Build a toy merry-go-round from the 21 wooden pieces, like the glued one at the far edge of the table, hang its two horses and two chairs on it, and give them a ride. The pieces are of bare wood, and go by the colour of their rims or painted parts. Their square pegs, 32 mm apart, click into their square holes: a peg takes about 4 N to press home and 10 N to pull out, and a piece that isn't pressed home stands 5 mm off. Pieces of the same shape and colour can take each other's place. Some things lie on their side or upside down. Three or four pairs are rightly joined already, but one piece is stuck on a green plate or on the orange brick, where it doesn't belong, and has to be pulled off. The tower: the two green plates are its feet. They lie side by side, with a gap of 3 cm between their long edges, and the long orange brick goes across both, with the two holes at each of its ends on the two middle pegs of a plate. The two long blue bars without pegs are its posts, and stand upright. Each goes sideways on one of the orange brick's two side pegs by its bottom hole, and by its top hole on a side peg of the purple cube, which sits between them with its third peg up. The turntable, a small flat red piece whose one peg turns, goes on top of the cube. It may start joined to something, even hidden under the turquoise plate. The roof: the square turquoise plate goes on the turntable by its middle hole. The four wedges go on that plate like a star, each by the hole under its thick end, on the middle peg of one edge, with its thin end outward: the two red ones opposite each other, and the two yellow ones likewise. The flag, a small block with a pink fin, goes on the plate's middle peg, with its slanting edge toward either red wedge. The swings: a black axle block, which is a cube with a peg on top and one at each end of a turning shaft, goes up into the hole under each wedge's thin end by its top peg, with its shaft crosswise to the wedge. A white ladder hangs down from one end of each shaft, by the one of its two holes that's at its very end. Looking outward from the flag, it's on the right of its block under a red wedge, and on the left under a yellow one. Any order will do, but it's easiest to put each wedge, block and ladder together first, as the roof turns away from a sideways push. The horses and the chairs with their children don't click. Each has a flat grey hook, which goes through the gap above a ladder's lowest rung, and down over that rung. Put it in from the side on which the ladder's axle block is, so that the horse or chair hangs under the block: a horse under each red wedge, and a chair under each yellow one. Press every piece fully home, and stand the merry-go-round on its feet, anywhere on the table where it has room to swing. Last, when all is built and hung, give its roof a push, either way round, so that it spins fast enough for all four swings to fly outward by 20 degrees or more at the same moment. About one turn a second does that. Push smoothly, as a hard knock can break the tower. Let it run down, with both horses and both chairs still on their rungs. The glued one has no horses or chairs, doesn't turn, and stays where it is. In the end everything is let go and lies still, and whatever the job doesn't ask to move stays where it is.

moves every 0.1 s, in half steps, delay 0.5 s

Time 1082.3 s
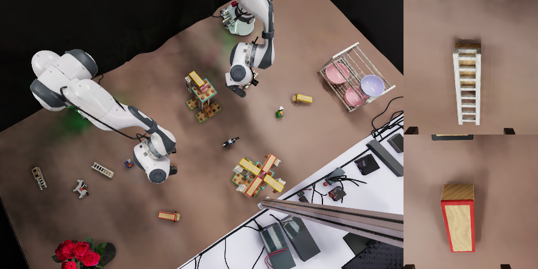C577 R443813306489587548403500478065e383681341 L562806404531587538421501561066e548671472

R506548513 L500556496
R508540507 L502546499
R509536504 L501544502
R508532503 L499536503503496505500
R508532503 L498536505503496505500
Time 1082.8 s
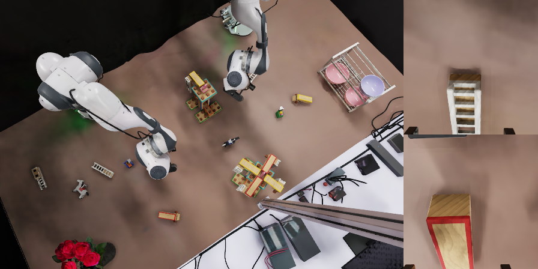C577 R441825311489587548402500479065e386684340 L562821404532587537421503562066e541677464

R508532503 L497536508503496505500
R509532504 L498536510503496505500
R509532504 L497534508504496503500
R508532503 L497532508
R508532503 L497532508e504516478
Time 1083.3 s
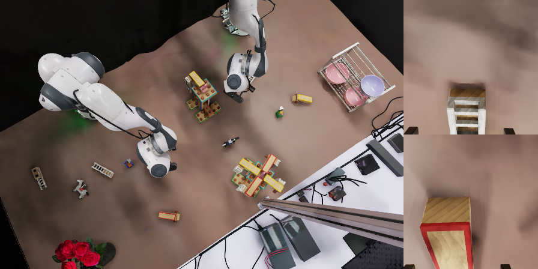C577 R441828313489587548402499479065e388685340 L563826404533587538422503562066e539680461

R510530502 L496532506503496505500
R509528500 L496530506503496505500
R509526500 L498524505
R509526500 L497520504
R509526500 L495518503
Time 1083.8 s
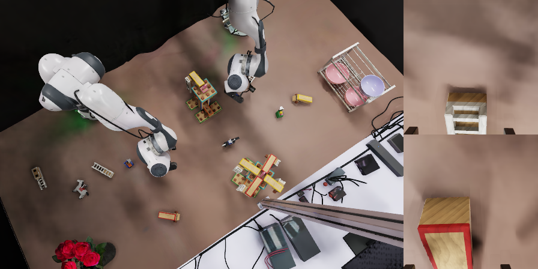C577 R441829313489587548402500479065e388685340 L564829405533586538422503562066e539681460

R509524500 L495518503
R508518498 L495518503
R507510496 L496516502
R508502494 L497512499
R506496495 L498508496
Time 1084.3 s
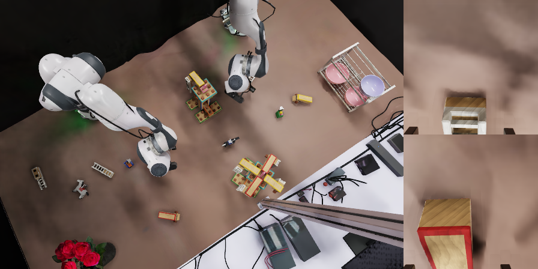C577 R441830314489587548402500478065e389686340 L564831406532587538421502562066e539682458

R504494498 L497502495
R500494500 L496498493
R496494502 L497496495
R496496502 L499496498
R496496502
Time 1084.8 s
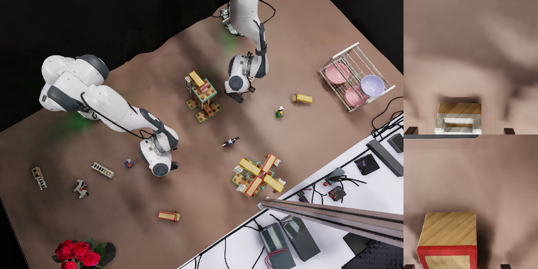C577 R442834314489587548403500477065e391688339 L564833407531587539421501561066e540683457

R496496502 L500498504
R496496502 L500498504
R496496502 L500498504
R496496502 L500498504
R497496499 L500498504
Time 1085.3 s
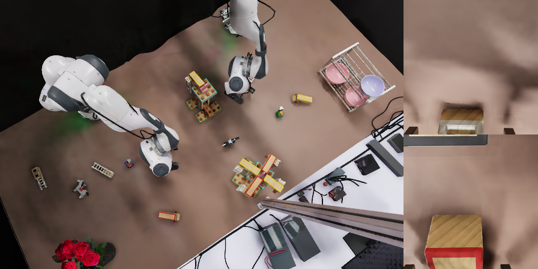C577 R442833313489587547403500477065e391688339 L564833405530587539421501561066e540683457

R497496499 L500498504
R497496499
hold
hold
hold
hold
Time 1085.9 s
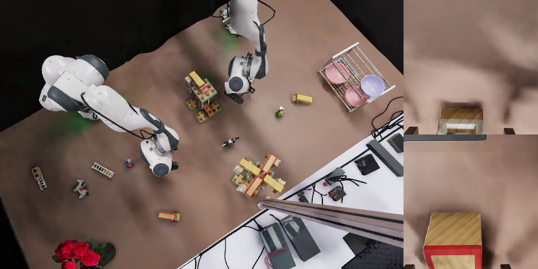C577 R442833314489587548403500477065e391688339 L564833406531587539421501561066e540683457

hold
R501496502500502500460 L500498500499500498460
R501496502500502500460 L500498500499500498460
R501496502500502500460 L500498500499500498460
R498498501500502500460 L500498500499500498460
R498498501500500500468 L503498501499500498469
R498500501500500500468 L503500501499500498469
R498500501500500500468 L504500500499500498469
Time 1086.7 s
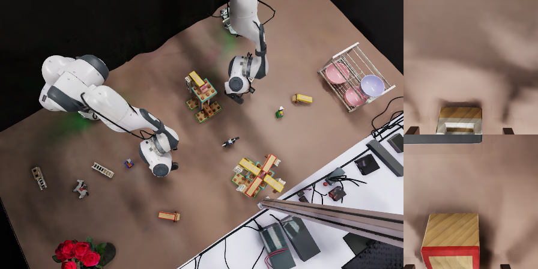C577 R442833313489587548403500477057e391688339 L564833406531587539421500561056e540683457

L504500500
L504500500
hold
hold
hold
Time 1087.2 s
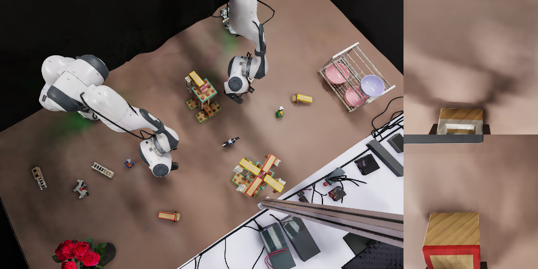C577 R442833313489587548403500477032e390688339 L563833406531587539421500561032e539683457

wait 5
R500484500
R500466500
R501448497
R499432494
R499428476
R497428459497500504490
R497436441496498506490
R502444428496498506490
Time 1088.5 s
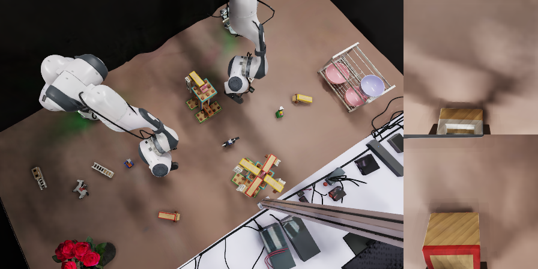C577 R442831314490587549403501478032e389686340 L564833406531586539421501561032e539683457

R508454418497498508490
R512464416497498508490
R508480431496496509490
R509490437496496509490
R507500443494494510490
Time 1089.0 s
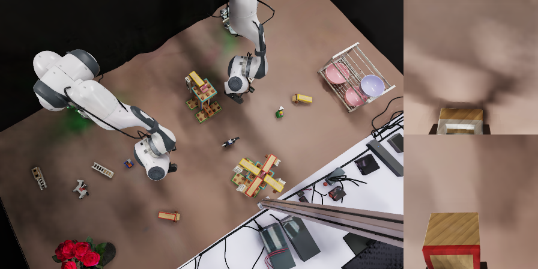C577 R444818310493586550402504480032e384682341 L564833406532586539421501561032e539683457

R506504445495494512490
R506510450495494512490
R505512453496494511490
R504514455496494511490
R503516456496494511490
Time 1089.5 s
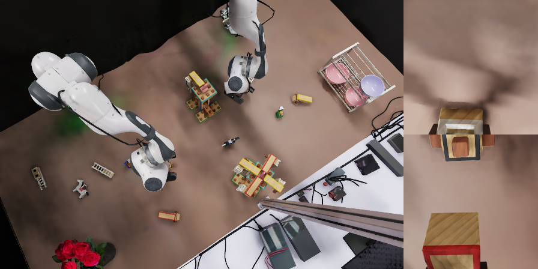C577 R446808300496586551402505482032e382681338 L564833406531587539421501561032e539683457

R503516456495494512490
R501516457495494512490
R502514459495494512490
R502516463496494511490
R500518469496494511490
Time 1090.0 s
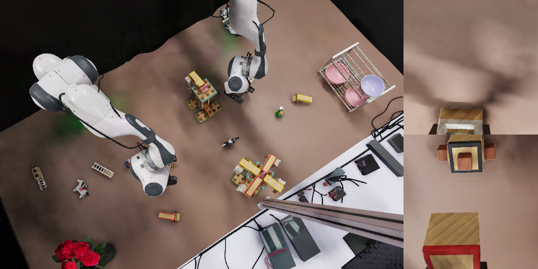C577 R447806296496586551402505482032e382682337 L564833406531587539421501561032e539683457

R499522471496494511490
R498524474495494512490
R499524476495494512490
R500522478495494512490
R504520480496496509490
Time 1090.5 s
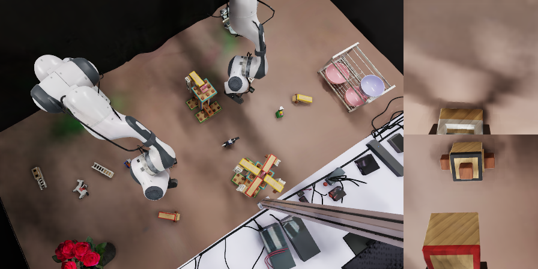C577 R447804292496586551402505482032e383683335 L564833406531587539421501561031e539683457

R505516484496496506490
R505508488
R503500496
R502494499
R499492503
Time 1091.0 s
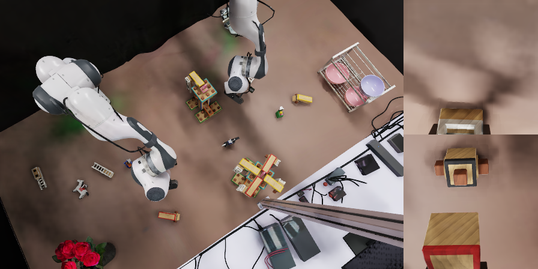C577 R447805290492586550402502481032e384685334 L564833406531587539421501561031e539683457

R497492504
R496494506
R496494506
R496496506
R496496506
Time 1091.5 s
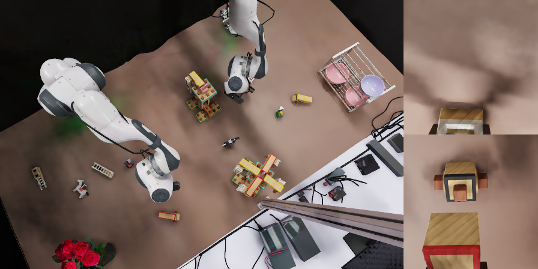C577 R448808288489587549402500480032e387688333 L564833406531587539421501561031e539683457

R496496506
R496496504
R496496504
R496496504
R497498504
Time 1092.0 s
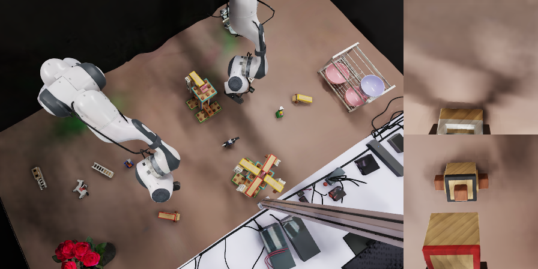C577 R448807288489587548402499479032e387688333 L564833406531587539421501561031e539683457

hold
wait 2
R504504498
R504502498
R505508488
R507514479
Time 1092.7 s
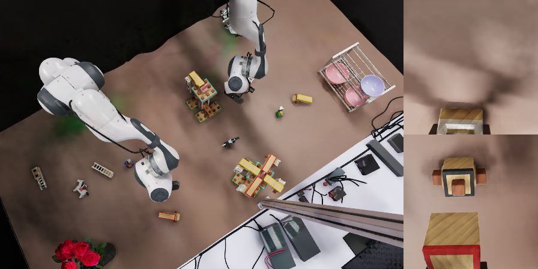C577 R447807289490587549402500480032e386687334 L564833406531587539421501561031e539683457

R512522461
R515532445
R518544433
R521554427
R520550441504496500490
R521552452506494499490
R520548463506494499490
R520540472507494496490
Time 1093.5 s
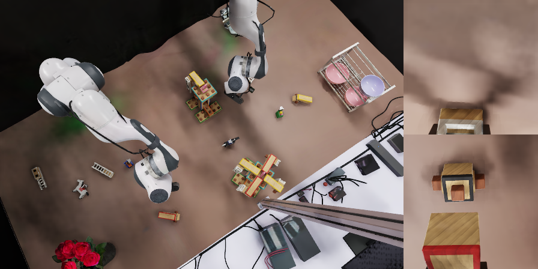C577 R447807286490587548402500481032e387688333 L564833406531587539421501561031e539683457

R520538481507494496490
R518534487507496496490
R518530491507496496490
R516530492507498496490
R516532492508498494490
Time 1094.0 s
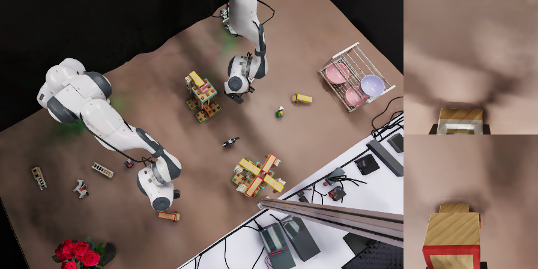C577 R448813278489588547402498481032e390694328 L564833406531587539421501561031e539683457

R516530492508498494490
R518530491508498494490
R521528492506498495490
R521526492506498495490
R521524492505498493490
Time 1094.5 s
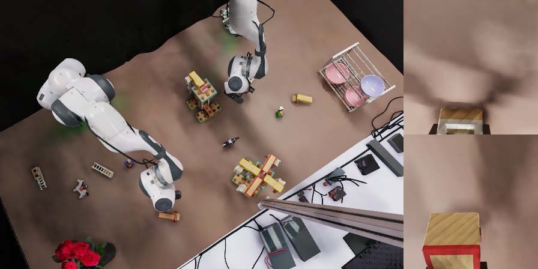C577 R448817277488588546402497480032e392697327 L564833406531587539421501561031e539683457

R521522492505498493490
R520522490505498493490
R520522490505500493490
R520522490505500493490
R520520490505500493490
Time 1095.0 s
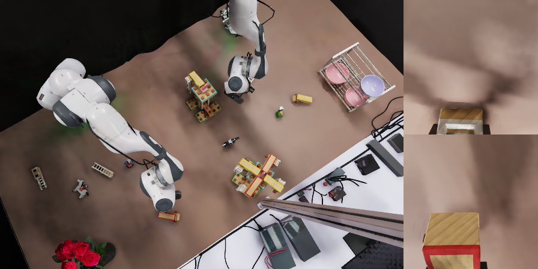C577 R448819277487587547402497479032e393698326 L564833406532587539421501561031e539683457

R514514493504500496490
R512506496
R505498502
R503492505
R499490507
R496492506
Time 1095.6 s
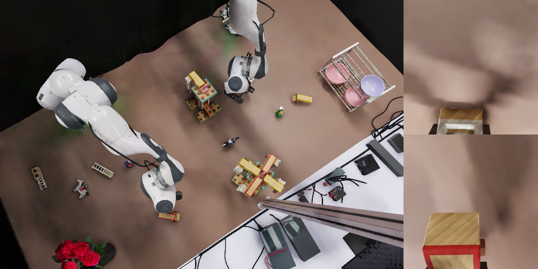C577 R449821276489587548402499479032e393700325 L564833406531587539421501561031e539683457

R496494504
R496496504
R495496503
R496496502
R496496502
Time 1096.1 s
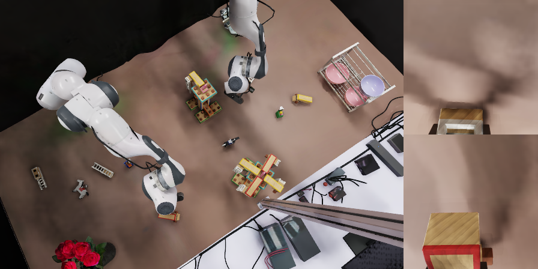C577 R451822276490587549402501478032e394702324 L564833406531587539421501561031e539683457

R496496502
R496496502
R496496502
R496496502
R496496502
R496496502
R496498502
R497498504
R497500504
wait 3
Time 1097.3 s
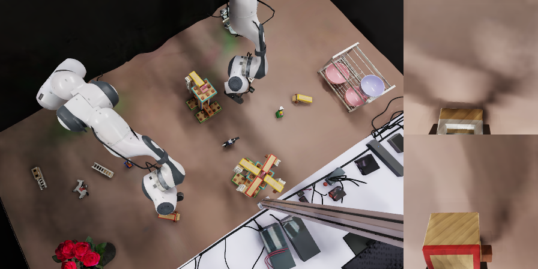C577 R451822276490586549402501478032e394702324 L564833406531587539421501561031e539683457

hold
hold
hold
hold
hold
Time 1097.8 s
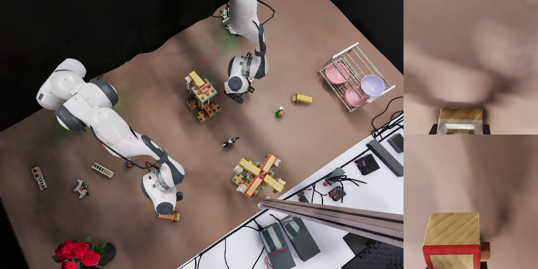C577 R450821276490586550402500479032e393701324 L564833406531587539421501561031e539683457

hold
R501504497
R501506497
R501506497
R502508499
R502508499
R502508499
R502508499
R502508499
R502508499
R502508499
R504506498
R504506498
R504506498
R504506498
R504506498
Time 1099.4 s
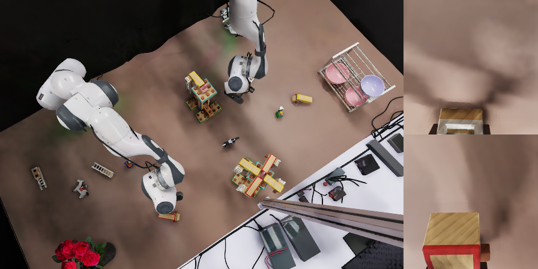C577 R450822276489586549402500479032e394701324 L564833406531587539421501561031e539683457

R504504498
R504502498
R504500498
R504500498
R504500498
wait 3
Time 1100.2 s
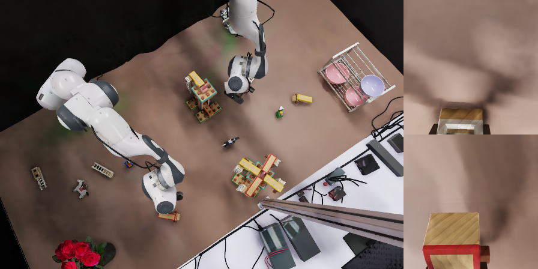C577 R450823276489587549402500479032e394702324 L564833406531587539421501561031e539683457

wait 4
R499498498
hold
hold
hold
R498502501
hold
R499504503
R499506503
R501506502
R500506500
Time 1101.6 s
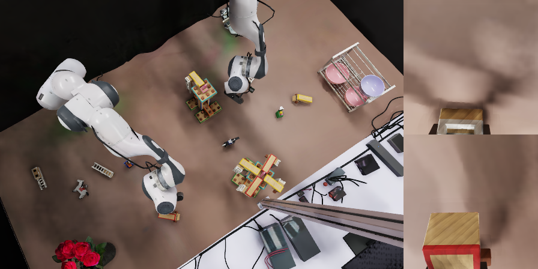C577 R450823276490587549402500479032e394702324 L564833406531587539421501561031e539683457

hold
hold
hold
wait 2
R500502500
R501504502
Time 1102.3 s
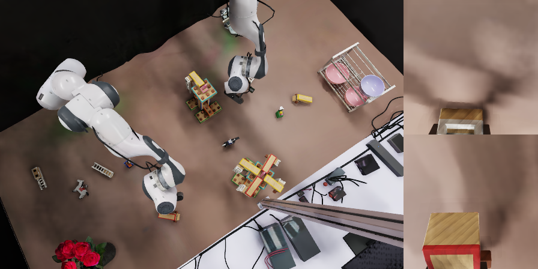C577 R450824276489586549402500479032e394703324 L564833406531587539421501561031e539683457

R501510502497498499490
R500516500
R500522500495500498490
R500528500492500497490
R500536500492500497490
R500542500492500497490
R498538501493500499490
R496534502493500499490
R496534502493500499490
R496534502493500499490
R496534502493500499490
R496534502493500499490
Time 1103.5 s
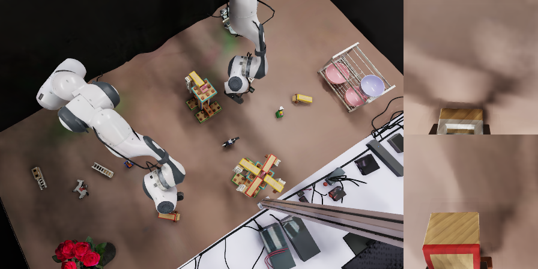C577 R451825276490587548402501479032e394703324 L564833406531587539421501561031e539683457

R496516502497500499490
R497496504500500500490
R497496504
R497496504
R497496504
R497496504
R497496504
R497496504
R497496504
R497496504
R497496504
R497496504
R497498504
R497498504
R497498504
R496498502
R496498502
R496498502
R496498502
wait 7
L500480500
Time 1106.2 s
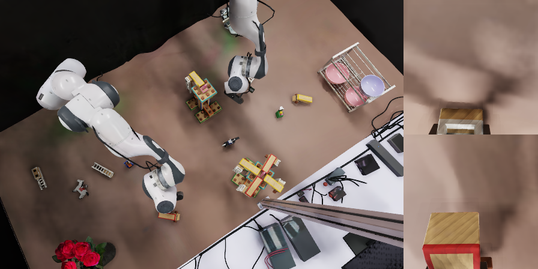C577 R450825276490587549402501479032e394703324 L564833406531587539421501561031e539683457

R501502502 L500462500
R501484502 L499440498499500503490
R500464500 L499420498497502504490
R504442503501500497490 L498406492494506505490
R503424505500498496490 L497398486490508507490
R513412516501496493490 L494400483488510508490
R521408525501494488490 L489404483488512508490
R537402538501490484490 L487410482489512510490
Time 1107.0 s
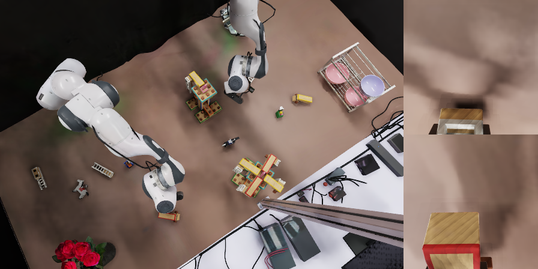C577 R450824276490587548402501479032e394702324 L563830405531587538421501561031e540682459

R549398545501490479490 L484416481489514510490
R561394555502488477490 L485420479489514510490
R567394558502488477490 L486422476490514507490
R570394559504488476490 L485420474490514507490
R571396556503490474490 L483418470490514507490
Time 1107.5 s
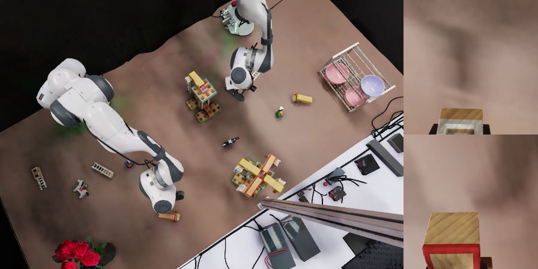C577 R454811277494588548403506477032e391695327 L561814398528591530423503563031e547674468

R570398555503490474490 L483416466488516508490
R569398553501490475490 L483416462488516508490
R569398553502488477490 L482412460488516508490
R572398554502488477490 L480408456488516508490
R575396552501488475490 L476400452487518509490
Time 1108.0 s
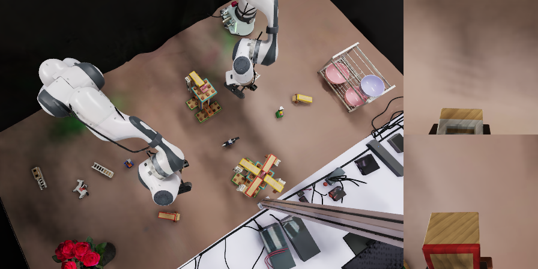C577 R466792286504588547407520470032e386686334 L558801390523595519426504568031e553669476

R578396548501488475490 L473392446486518512490
R580394545501488475490 L470388444484518513490
R581394542501488475490 L467388443485518514490
R581394542501488475490 L465392444485518514490
R580394545501488475490 L462396445486518516490
